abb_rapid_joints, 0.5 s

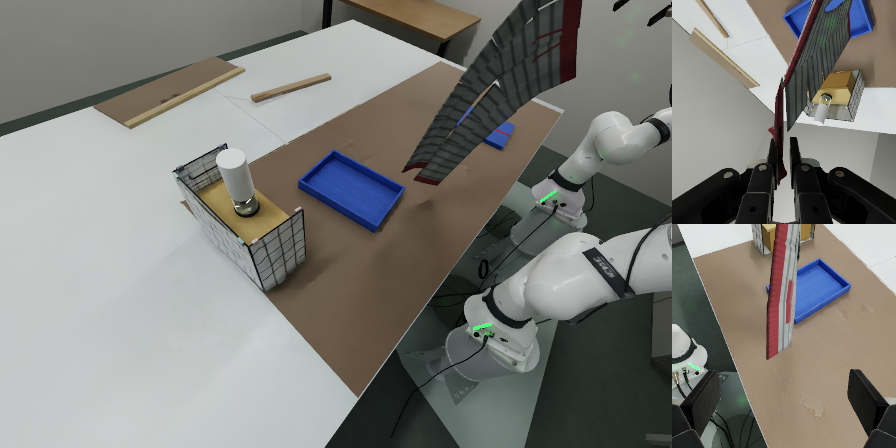R joints 23 -48 9 -115 29 108 -29, 240 -65 570, 33 63 -70, 88 -47 0, 87. L joints -9 -19 -40 -75 42 74 84, 354 173 653, 64 45 -63, -76 51 -40, 12. Camera 264 981 717, 32 -49 -81, -74 -66 11
T_ROB_R: MoveAbsJ [22.9,-47.9,9.3,-115.3,29.2,107.6,-28.9], vmax, fine, tool0;
T_ROB_R: g_MoveTo 87.5;
T_ROB_L: MoveAbsJ [-9.2,-18.8,-39.7,-74.8,41.5,73.7,83.8], vmax, fine, tool0;
T_ROB_L: g_MoveTo 12.3;

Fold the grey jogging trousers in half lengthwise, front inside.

T_ROB_R: MoveAbsJ [20.0,-49.4,13.8,-118.1,29.0,111.7,-23.9], vmax, fine, tool0;
T_ROB_L: MoveAbsJ [-9.2,-18.8,-39.6,-74.8,41.5,73.7,83.8], vmax, fine, tool0;
T_ROB_L: g_MoveTo 0.0;
